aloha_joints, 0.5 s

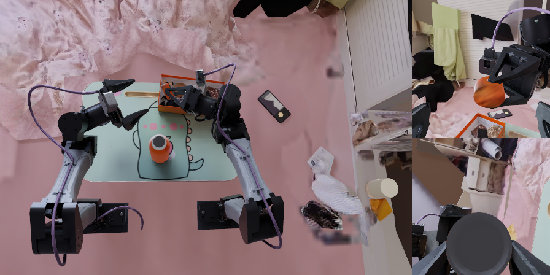R joints 11 77 53 9 -55 65, 340 -22 314, 38 91 -14, 14 -21 -97, 46. L joints -2 75 36 57 63 -15, 319 72 341, 41 -90 15, -91 -42 -2, 88. Camera 8 -3 1164, 23 -13 -96, -3 -99 13
[-0.028, 1.309, 0.629, 1.002, 1.093, -0.264, 0.99, 0.193, 1.349, 0.930, 0.160, -0.963, 1.141, 0.52]

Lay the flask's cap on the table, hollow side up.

[0.065, 1.261, 0.614, 1.032, 1.200, -0.368, 1.00, 0.157, 1.333, 0.781, -0.062, -0.913, 0.460, 0.01]
